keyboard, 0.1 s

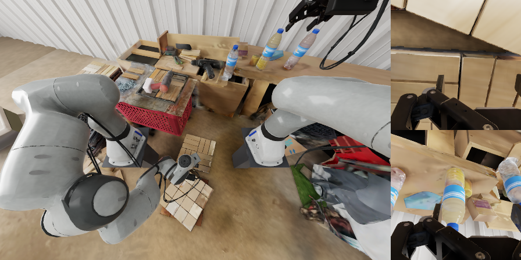R 438 206 609, -1 89 46, -100 0 -1, 88. L -44 924 183, 3 99 14, -97 0 23, 88. Camera 987, 0 88 48, 100 0 0

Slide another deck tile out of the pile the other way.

L> d2 f1 s3 e1
